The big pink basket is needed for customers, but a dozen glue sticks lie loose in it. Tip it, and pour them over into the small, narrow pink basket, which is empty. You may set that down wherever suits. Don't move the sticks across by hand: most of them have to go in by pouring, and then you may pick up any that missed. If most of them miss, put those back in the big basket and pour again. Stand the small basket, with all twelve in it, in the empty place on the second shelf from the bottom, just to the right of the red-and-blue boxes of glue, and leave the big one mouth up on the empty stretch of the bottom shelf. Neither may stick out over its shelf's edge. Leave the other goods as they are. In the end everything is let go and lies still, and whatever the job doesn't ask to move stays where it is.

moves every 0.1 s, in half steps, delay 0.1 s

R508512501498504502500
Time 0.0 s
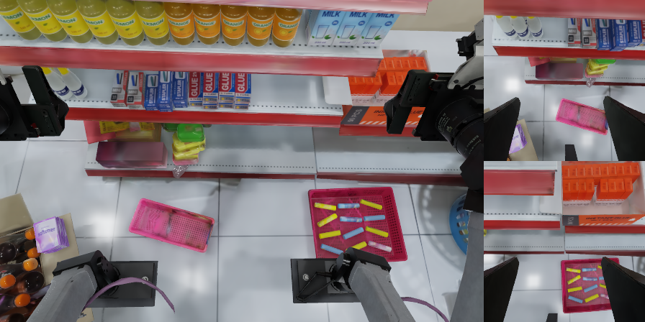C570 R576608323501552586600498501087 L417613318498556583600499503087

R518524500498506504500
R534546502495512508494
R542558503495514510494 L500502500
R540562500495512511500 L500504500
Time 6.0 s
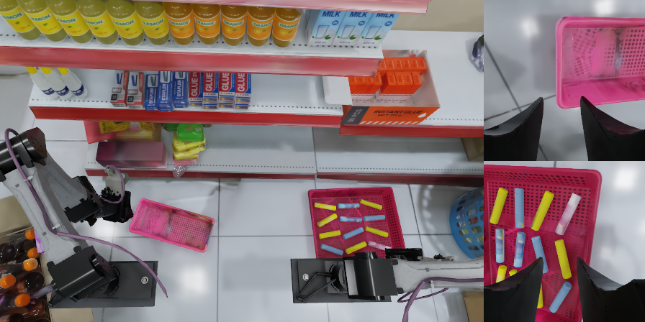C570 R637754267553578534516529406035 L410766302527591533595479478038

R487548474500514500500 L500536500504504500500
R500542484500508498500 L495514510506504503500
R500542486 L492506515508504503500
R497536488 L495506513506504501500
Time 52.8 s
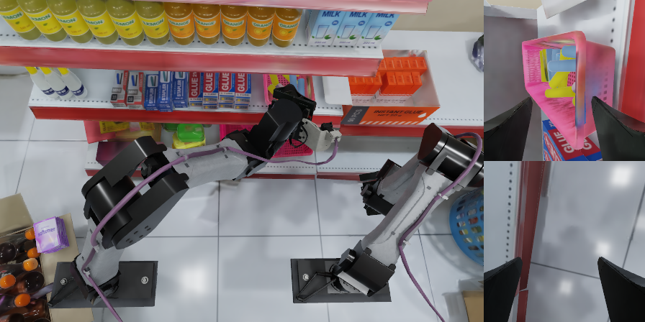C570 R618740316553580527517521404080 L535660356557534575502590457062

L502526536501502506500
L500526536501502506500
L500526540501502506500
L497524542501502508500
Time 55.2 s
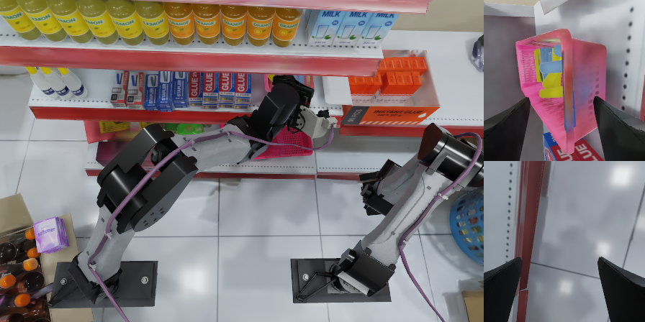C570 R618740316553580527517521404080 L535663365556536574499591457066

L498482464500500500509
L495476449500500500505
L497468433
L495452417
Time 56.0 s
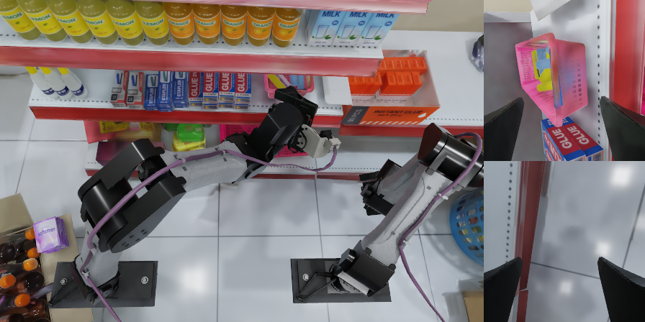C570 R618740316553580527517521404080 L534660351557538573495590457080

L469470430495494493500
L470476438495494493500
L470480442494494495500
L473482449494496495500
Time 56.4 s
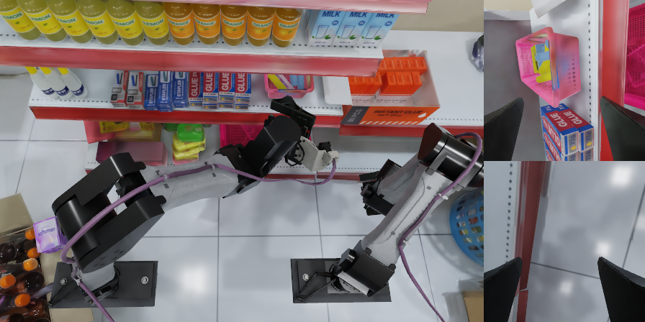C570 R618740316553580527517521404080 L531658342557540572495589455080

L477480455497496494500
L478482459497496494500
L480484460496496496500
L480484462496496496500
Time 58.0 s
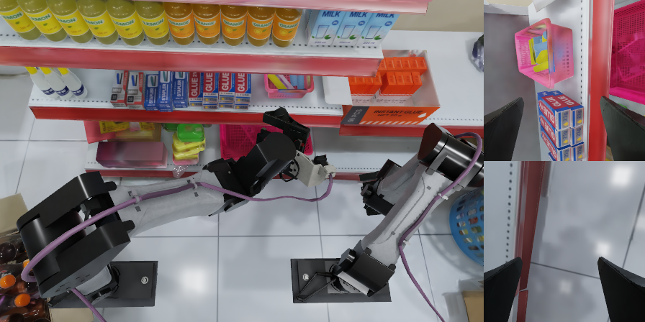C570 R618740316553580527517521404080 L527654333557540572498588453080

L498504498
hold
hold
hold
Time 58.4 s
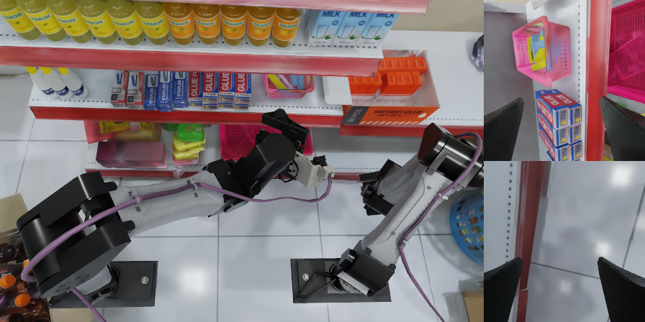C570 R618740316553580527517521404080 L527655332556541572498588452080

hold
hold
hold
hold
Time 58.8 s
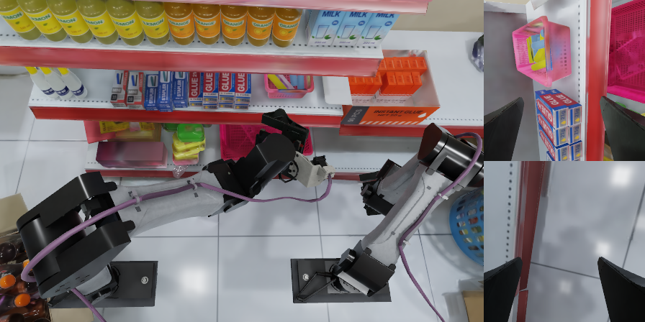C570 R618740316553580527517521404080 L527655332556541572498588452080

hold
hold
hold
hold
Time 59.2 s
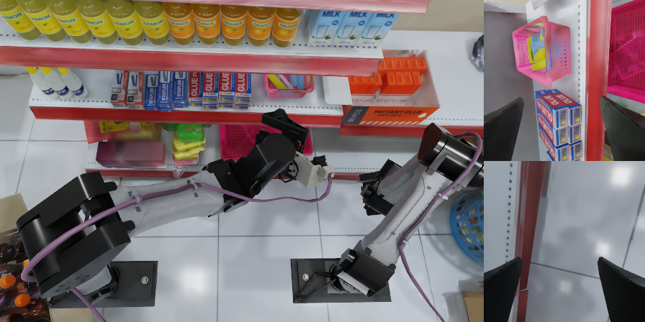C570 R618740316553580527517521404080 L527655332556541572498588452080

hold
hold
hold
hold
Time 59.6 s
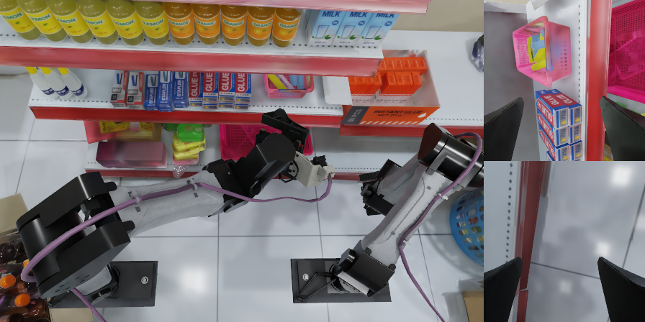C570 R618740316553580527517521404080 L527654332556541572498588452080

done
